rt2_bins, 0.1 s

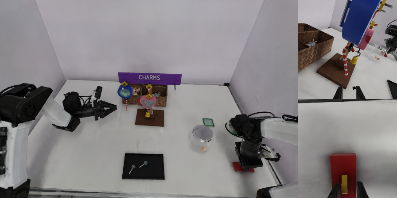R 179 -414 39, -2 -25 -97, -100 6 1, 21. L 411 154 117, 27 -96 -4, -90 -27 34, 16. Camera -163 -11 691, 75 0 -67, 2 -100 2

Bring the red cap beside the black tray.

0 128 128 127 128 128 128 199 128 128 128 128 128 128 211
